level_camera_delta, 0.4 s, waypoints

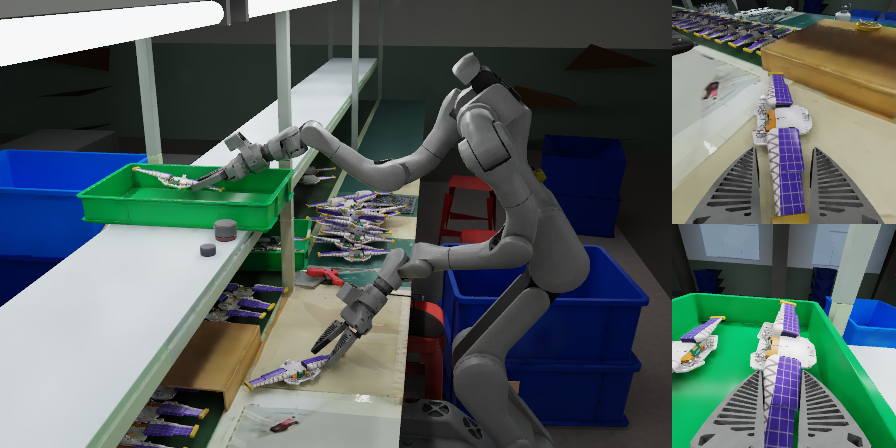R -431 600 2013, -89 43 11, 10 -4 99, 49. L -37 973 1605, -66 67 -35, -46 2 89, 72. Camera 1013, 0 34 94, 100 0 0

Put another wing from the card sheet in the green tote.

R495510501500500499458 L495508499501500500502
